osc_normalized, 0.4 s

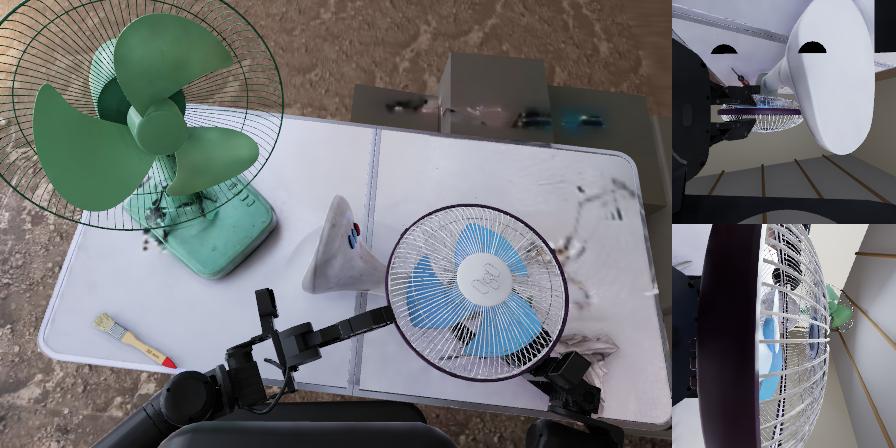R 334 -268 71, 68 73 -4, 73 -68 9, 85. L 276 -119 140, 32 -95 4, -4 2 100, 25. Camera 140 -13 864, 38 -3 -92, 0 -100 3

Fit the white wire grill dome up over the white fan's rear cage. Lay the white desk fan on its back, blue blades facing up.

[0.000, 0.000, 0.000, 0.000, 0.000, 0.000, 0.17, -0.049, 0.152, 0.001, 0.005, -0.007, 0.000, 0.27]
